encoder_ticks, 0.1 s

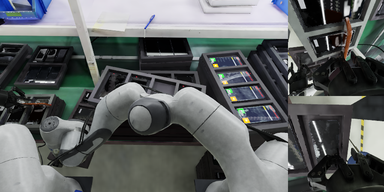R joints 45 82 39 -68 -54 140 15, 198 405 39, -6 14 -99, -98 19 8, 41. L joints -59 -78 111 -123 51 131 116, 429 605 215, 37 -49 -79, 91 3 41, 28. Camera -123 -5 991, 62 1 -79, 2 -100 0
2559,2984,2487,1269,1434,3646,2220,41,1378,1161,3312,645,2628,3533,3368,28

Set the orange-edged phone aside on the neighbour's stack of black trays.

2562,3002,2492,1291,1444,3652,2204,41,1373,1144,3326,659,2631,3534,3400,55
